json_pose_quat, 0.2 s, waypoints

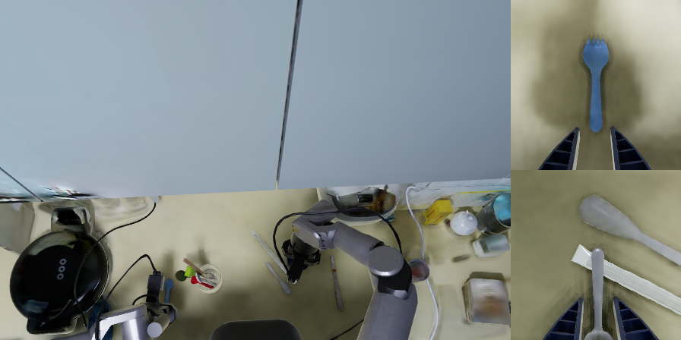R 365 -183 16, -24 11 -97, 43 90 0, 24. L 256 248 60, 34 -2 -94, -5 -100 0, 26. Camera 70 -25 1315, 46 -3 -89, -6 -100 0
{"right": {"position": [0.365, -0.183, 0.016], "rotation": [0.129, -0.218, -0.967, -0.027], "gripper": 0.024}, "left": {"position": [0.256, 0.248, 0.060], "rotation": [0.005, 0.985, -0.026, 0.172], "gripper": 0.026}}

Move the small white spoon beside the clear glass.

{"right": {"position": [0.365, -0.185, 0.012], "rotation": [0.129, -0.217, -0.967, -0.026]}, "left": {"position": [0.255, 0.247, 0.060], "rotation": [0.005, 0.985, -0.027, 0.172]}}
